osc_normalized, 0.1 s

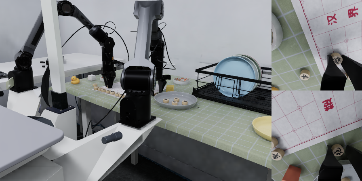R 382 -144 15, 0 0 -100, 84 -54 0, 38. L 349 122 18, 0 0 -100, -46 -89 0, 23. Camera -567 -676 372, 79 54 -30, 57 -82 0

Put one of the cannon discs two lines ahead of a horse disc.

[0.000, 0.000, 0.000, -0.004, 0.008, 0.008, 0.68, 0.000, 0.000, 0.000, 0.000, 0.000, 0.000, 0.25]
